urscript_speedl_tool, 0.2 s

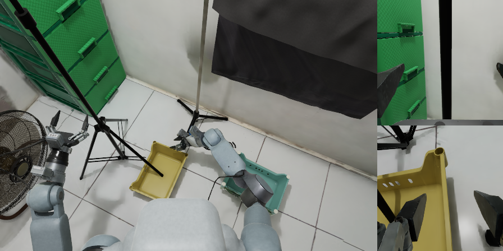R -69 1323 566, -71 68 18, 39 16 91, 57. L -398 775 450, 15 -15 98, 99 0 -15, 101. Camera 1475, 1 89 46, 100 -2 0

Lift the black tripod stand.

speedl(in_tool([0.012, 0.004, 0.020, 0.09, -0.02, -0.03]), a=5) # right
rq_move(114) # right
speedl(in_tool([0.031, -0.004, 0.006, 0.00, 0.09, -0.02]), a=5) # left
rq_move(0) # left
